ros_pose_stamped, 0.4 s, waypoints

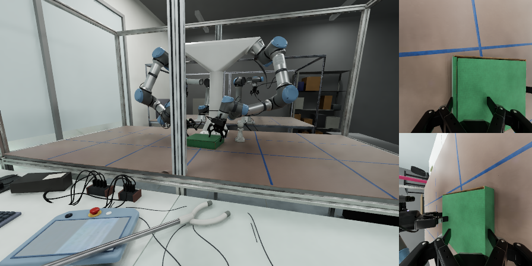R 438 -101 71, 13 70 -71, -12 -69 -71, 88. L 466 72 44, -5 -29 -96, -17 -94 30, 88. Camera 1688 256 341, -95 -23 -20, -24 97 0
right_pose: {position: {x: 0.4375, y: -0.1010, z: 0.0711}, orientation: {x: -0.920, y: 0.082, z: -0.038, w: 0.382}}
right_gripper: {position: 0.0878}
left_pose: {position: {x: 0.4660, y: 0.0722, z: 0.0445}, orientation: {x: 0.985, y: -0.087, z: -0.013, w: 0.149}}
left_gripper: {position: 0.0878}

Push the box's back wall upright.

right_pose: {position: {x: 0.4371, y: -0.1027, z: 0.0720}, orientation: {x: -0.920, y: 0.081, z: -0.038, w: 0.382}}
left_pose: {position: {x: 0.4660, y: 0.0722, z: 0.0444}, orientation: {x: 0.985, y: -0.087, z: -0.013, w: 0.150}}
left_gripper: {position: 0.0874}
